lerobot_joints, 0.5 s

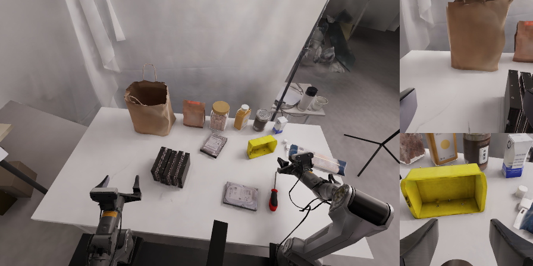R joints -13 100 -34 -65 -45 33, 386 -350 118, 85 29 -45, 29 -95 -6, 51. L joints 5 1 -3 4 15 -3, 184 325 205, 98 11 -15, 11 -99 -5, 100. Camera -117 25 871, 64 3 -77, 8 -100 2
{"right_j1.pos": -12.7, "right_j2.pos": 100.1, "right_j3.pos": -33.5, "right_j4.pos": -65.1, "right_j5.pos": -44.9, "right_j6.pos": 33.1, "right_grip.pos": 51, "left_j1.pos": 4.5, "left_j2.pos": 1.4, "left_j3.pos": -3.4, "left_j4.pos": 3.6, "left_j5.pos": 14.8, "left_j6.pos": -2.7, "left_grip.pos": 100}

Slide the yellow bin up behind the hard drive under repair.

{"right_j1.pos": -14.5, "right_j2.pos": 125.3, "right_j3.pos": -69.5, "right_j4.pos": -96.5, "right_j5.pos": -52.5, "right_j6.pos": 52.2, "right_grip.pos": 38, "left_j1.pos": 4.5, "left_j2.pos": 1.4, "left_j3.pos": -3.4, "left_j4.pos": 3.6, "left_j5.pos": 14.8, "left_j6.pos": -2.7, "left_grip.pos": 100}
